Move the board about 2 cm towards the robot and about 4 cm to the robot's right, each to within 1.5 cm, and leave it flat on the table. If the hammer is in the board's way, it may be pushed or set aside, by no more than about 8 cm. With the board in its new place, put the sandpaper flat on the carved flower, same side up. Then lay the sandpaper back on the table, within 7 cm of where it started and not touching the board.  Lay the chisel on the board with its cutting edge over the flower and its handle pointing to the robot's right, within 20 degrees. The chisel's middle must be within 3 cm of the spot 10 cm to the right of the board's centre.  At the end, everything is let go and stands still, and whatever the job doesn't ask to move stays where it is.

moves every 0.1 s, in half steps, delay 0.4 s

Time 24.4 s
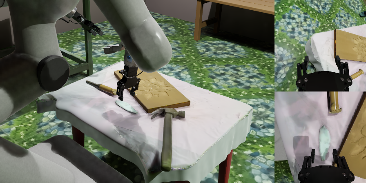C529 R489653521485598515575501566047e504567436 L457626616571569514547469417070e365566543

R465494564508492506500
R466494562506494506500
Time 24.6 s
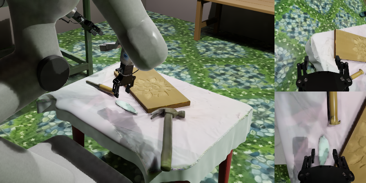C529 R485653527483597517573501568047e502568440 L457626616571569514547469417070e365566543

R469496557504496504500
R480496542506496503500
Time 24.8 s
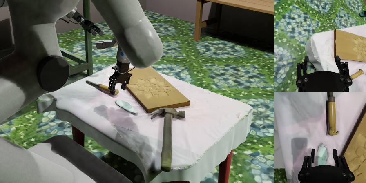C529 R481653533480596519571501570047e500568445 L457626616571569514547469417070e365566543

R486502531
R490510527
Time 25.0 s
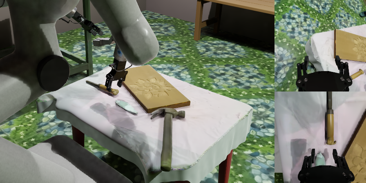C529 R477653539477595520569501572047e497568450 L457626616571569514547469417070e365566543

R489508525503498500500
R493506521
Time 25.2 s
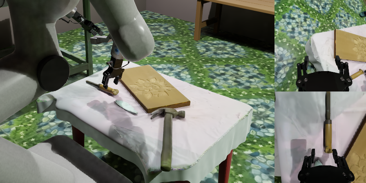C529 R474653543476595521568501573047e495567454 L457626616571569514547469417070e365566543

R496506518
R496504518e504490518
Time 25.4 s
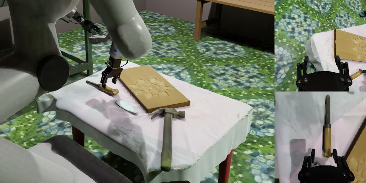C529 R472655545476595521568501574047e494567456 L457626616571569514547469417070e365566543

R497502517e507488518
R503502514501498499500
